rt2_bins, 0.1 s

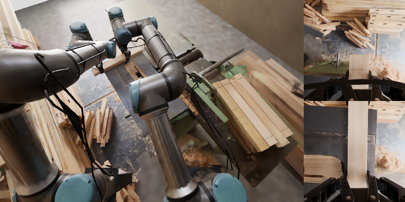R 791 188 15, 1 0 -100, 81 59 0, 48. L 676 351 14, -1 0 -100, 81 59 0, 48. Camera 73 3 753, 44 0 -90, 0 -100 0

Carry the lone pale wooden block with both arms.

0 127 128 129 128 130 128 50 129 128 130 128 126 127 50
